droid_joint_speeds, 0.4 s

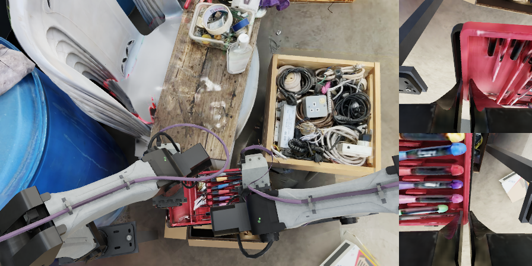R joints 89 83 49 -60 17 91, 19 -104 62, 30 -6 -95, -3 -100 5, 7. L joints -66 92 54 -58 -2 -62, 67 107 55, -1 10 -99, -7 -99 -10, 8. Camera -8 -6 881, 29 1 -96, -15 -99 -6

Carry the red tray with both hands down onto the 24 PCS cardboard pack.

[0.25, 0.18, -0.23, 0.35, -0.01, 0.18, 1.00, -0.27, 0.08, -0.32, 0.39, 0.03, -0.34, 1.00]
